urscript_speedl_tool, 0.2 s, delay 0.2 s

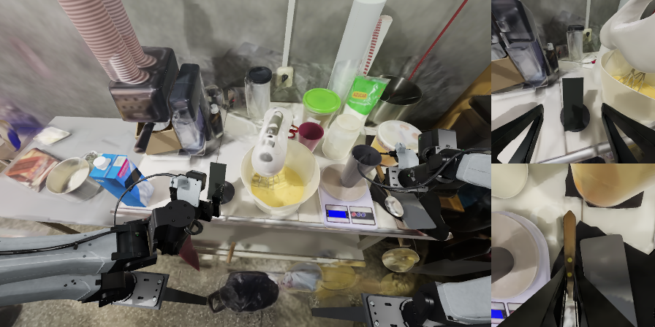R 427 581 325, -4 93 35, 99 7 -8, 14. L -131 482 280, 26 30 92, 96 2 -28, 85. Camera 626, -4 81 59, 100 4 0

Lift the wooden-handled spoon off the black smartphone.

speedl(in_tool([-0.004, 0.001, 0.019, 0.01, -0.02, -0.02]), a=5) # right
rq_move(234) # right
speedl(in_tool([0.000, 0.000, 0.000, 0.00, 0.00, 0.00]), a=5) # left
rq_move(34) # left
